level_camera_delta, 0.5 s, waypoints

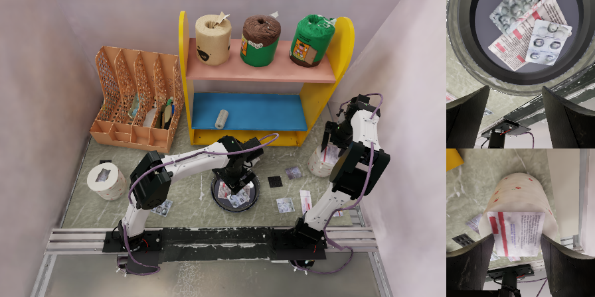R 475 822 504, 5 99 16, 95 0 -32, 65. L 52 849 360, 10 99 10, 67 1 -75, 75. Camera 944, 4 85 52, 100 -4 0

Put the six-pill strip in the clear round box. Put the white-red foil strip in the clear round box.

R500501500499500500491 L424494516500486500500
